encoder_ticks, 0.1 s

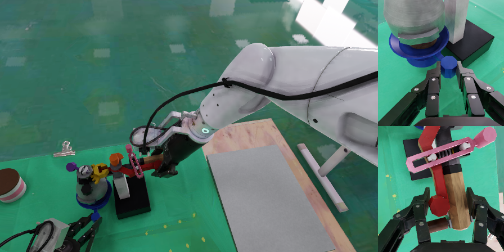R joints 112 -74 -115 39 -52 -52 15, 569 -69 196, 24 38 -89, 97 -11 21, 53. L joints -45 49 76 -71 -72 18 114, 482 112 92, 72 -48 -50, -56 -83 -1, 23. Camera 220 -48 763, 63 -19 -75, -20 -98 7
3326,1206,740,2488,1451,1461,2213,53,1539,2611,2911,1242,1227,2256,3348,23

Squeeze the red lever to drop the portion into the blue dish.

3329,1207,734,2505,1446,1471,2229,66,1522,2631,2959,1298,1267,2299,3287,8
